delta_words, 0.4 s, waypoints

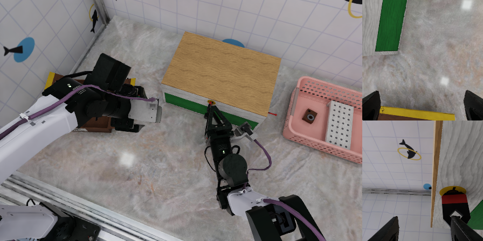R 91 616 281, -17 -8 98, -1 100 8, 44. L -113 599 275, 39 88 26, -11 33 -94, 72. Camera 753, 0 92 38, 100 0 0

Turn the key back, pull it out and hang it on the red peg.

R right 4 down 12 near 14 tipnear 4 tipright 2 close 1 L down 1 tipaway 0 close 1
